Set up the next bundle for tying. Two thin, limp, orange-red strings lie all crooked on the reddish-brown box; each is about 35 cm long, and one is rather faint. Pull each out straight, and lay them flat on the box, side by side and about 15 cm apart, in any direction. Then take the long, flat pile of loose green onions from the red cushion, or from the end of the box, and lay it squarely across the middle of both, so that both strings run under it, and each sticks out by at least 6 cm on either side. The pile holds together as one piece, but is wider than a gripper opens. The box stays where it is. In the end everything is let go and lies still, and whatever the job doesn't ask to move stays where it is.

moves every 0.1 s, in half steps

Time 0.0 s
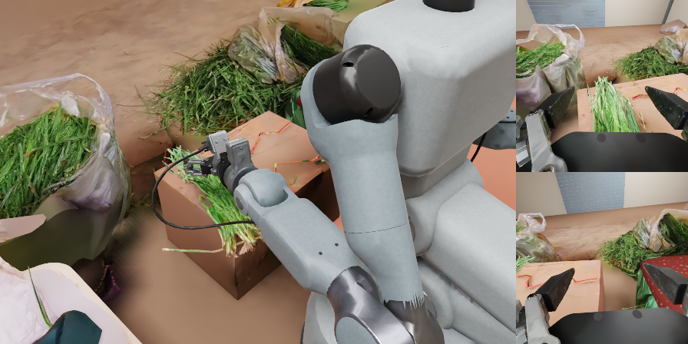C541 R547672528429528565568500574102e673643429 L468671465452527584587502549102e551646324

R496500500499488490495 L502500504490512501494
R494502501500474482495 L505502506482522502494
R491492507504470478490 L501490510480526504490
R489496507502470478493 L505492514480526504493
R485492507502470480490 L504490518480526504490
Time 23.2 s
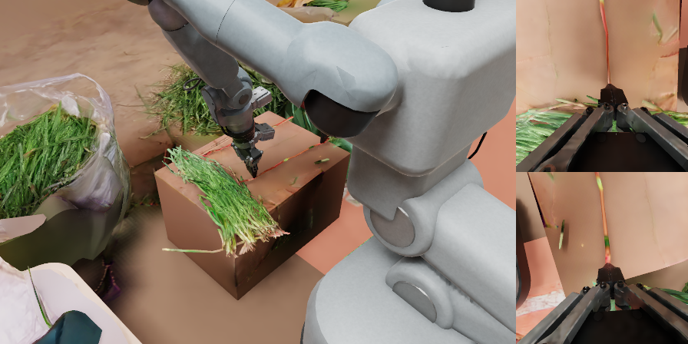C541 R551697506470595488446493584001e636565532 L502699466519598511559498420001e462549415

R501498514500506500500 L493500513
R501500512500512500500 L493500513500498500500
R501500512500510500500 L493500511
R503500506500508500500e498492498 L493502507
R503500508500512500500e496490498 L492504505500498502500
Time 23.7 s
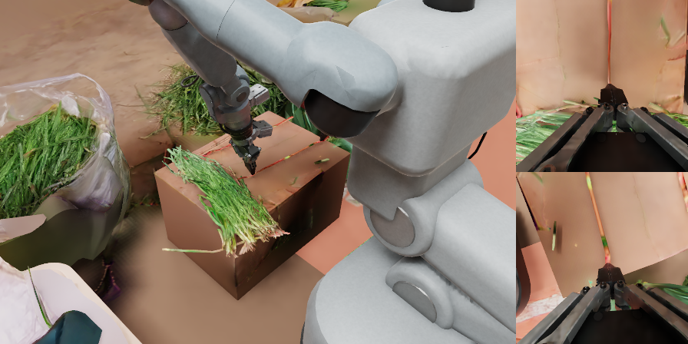C541 R551697508469594490454494588001e636564532 L501699469519597512560498420001e462549416

R503502506502506500500 L494502501
R502502504 L494502499
L496502496
L496502496
L494502497
L496502496
L496502496
L496502496
L496502496
L496502496
L496502496
L498502496
L498502496
L498500498
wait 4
R502506500 L498506498
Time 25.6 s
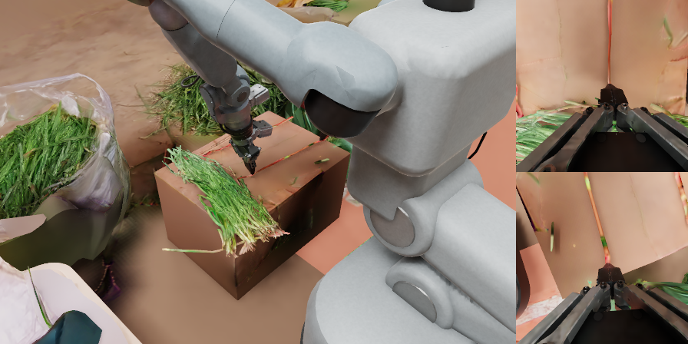C541 R551697508468594491455493589001e636563532 L501699470519597512561498420001e462549416

R502510500 L500510498
R500510502 L498510500
R498506504 L498506502
R498504504500502500507e480486502 L496504502500500500507
R498502504500502500507e478482500 L498502500500500500507
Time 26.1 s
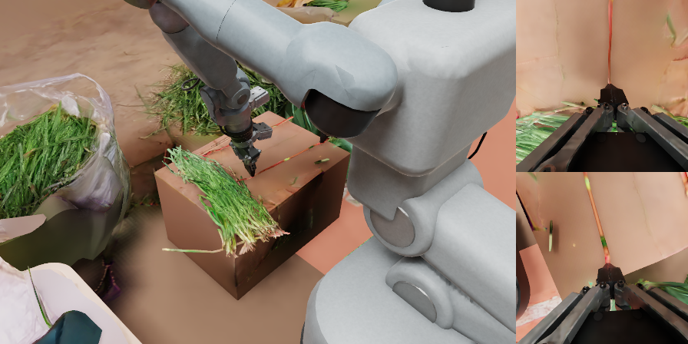C541 R552699508469595491456494589002e634563532 L501701469519598512561498421002e462551416

R500500504500500500508 L498500502500500500508
R498498498500500502506 L502498504502500500506
R496498496500500502508 L502498504502500500509
R497496494498500500506 L500496504502500500508
R497484494498498500508e492478497 L501486506502500500511
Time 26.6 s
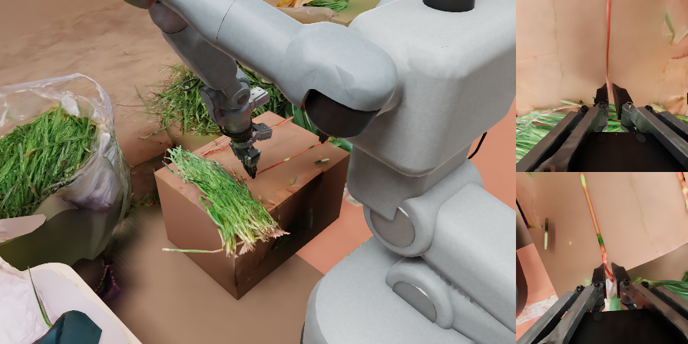C541 R552699509469595492456493589012e633561532 L501701468518598511561498421011e461550415

R497474494498498500506e497470494 L501474506502500500508
R491466493498498502509 L507468507499490488507
R491466489498496500507 L511470505496480476500
R480464482498496500510 L499468508497476472500
R470460477498496500507 L491464509497476472500
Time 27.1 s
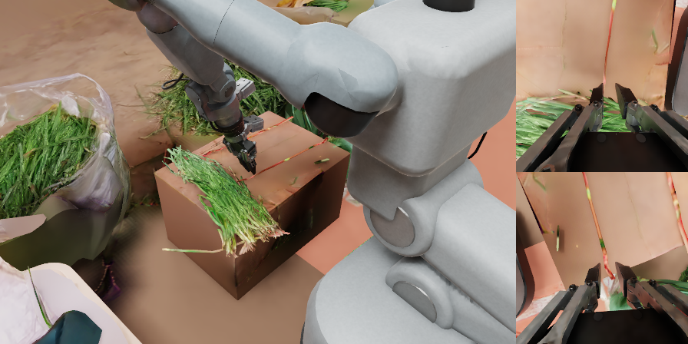C541 R551692508471595491454494589025e632556531 L501694467531595510570484431019e459549408

R455456468498494502510e455462496 L480462502496474474505
R446458463498494502507e441458496 L472460499496474474505e478512438
R444464459500494500510 L465464495496474474506e478518434
R442468459500496500507 L463470495498474474500
R438472456500494502510 L465474493498476474505
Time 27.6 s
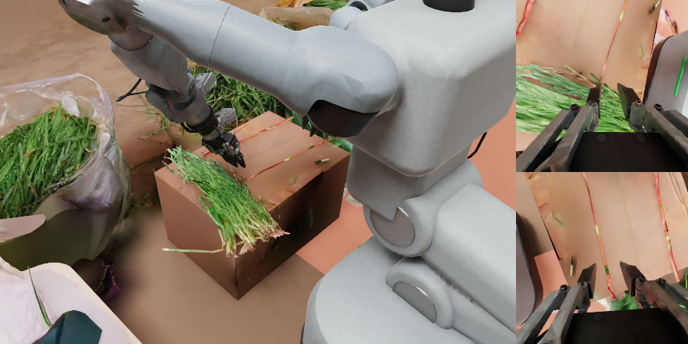C541 R538683500472595490451495587039e619549530 L493686463550586513578463450025e454552393

R439476456498494502507e425470489 L461478490496474474500
R439478456498494500510e416464484 L459480490496474474505
R438478464500496500507 L457482488496474474500
R438480462500496500510 L454486486496474474500
R438482458500496502507e423476475 L454486486496474474500
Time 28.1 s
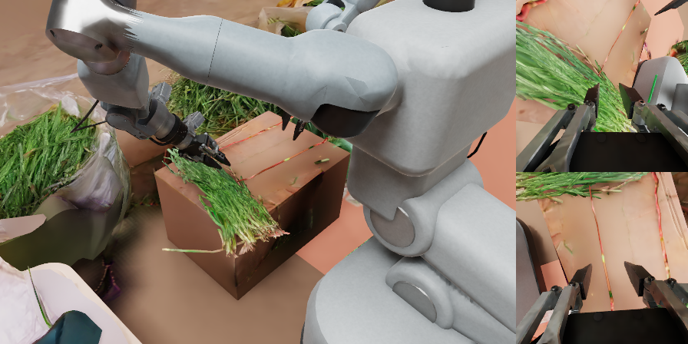C541 R525679489474596488448496586053e602545527 L484681458565573521575441471030e451558384

R438484456500494502510e419470468 L454488486496474474505e491536467
R438484460500494500507 L452490486496474476505e491536469
R438486460498496500510 L453490488496474476506
R436488458498496500507 L455490488496474476500
R438490456500496500510e434490466 L452494484496474476505
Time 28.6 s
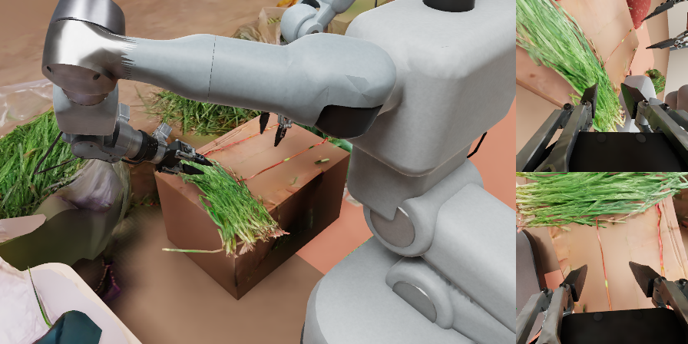C541 R511676480476596487445497584067e585542521 L473678453574558533564423493037e449566378

R436488456500496500507e434490464 L452494482496474474500
R436488458500496502511 L450496483496474474505
R438490462498496502507 L452498484496476478500
R461494472498496500505 L469502491497486488500
R468496477498498500507 L475500494499488490500
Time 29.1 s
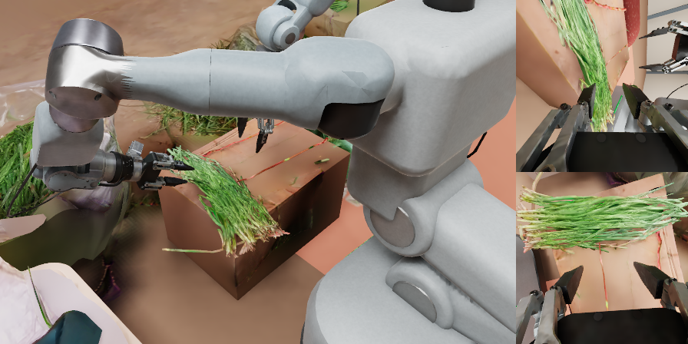C541 R498674472477596486443498582079e573542515 L464678449577546544548412508041e448573376

R467496475498498500506 L478494498499488488500
R467496471 L475498494499488488500
R472496477 L480498498501490492500
R482498484 L486500499502494496500
R485500485500498502506 L490498501501494494505e499504510
